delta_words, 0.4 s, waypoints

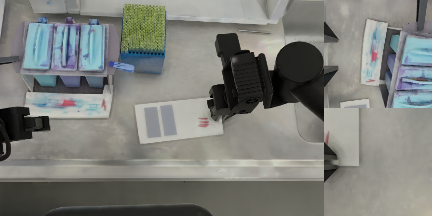R 204 834 289, 0 100 0, 99 0 12, 9. L -192 722 216, 27 92 29, 95 -30 8, 38. Camera 850, 7 94 34, 100 -8 0

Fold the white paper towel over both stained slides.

R left 1 up 10 near 1 tipaway 0 close 9 L up 1 close 1
